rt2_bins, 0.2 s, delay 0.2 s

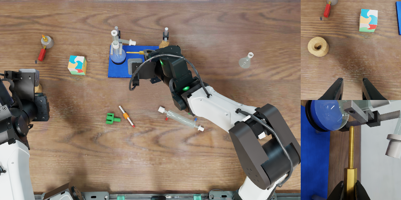R 445 35 151, 75 48 -46, 53 -2 85, 12. L 284 333 195, 64 1 -77, 0 -100 -1, 21. Camera 31 33 906, 32 -1 -95, -1 -100 1

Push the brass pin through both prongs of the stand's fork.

0 128 131 128 128 128 128 255 128 128 128 128 128 128 196
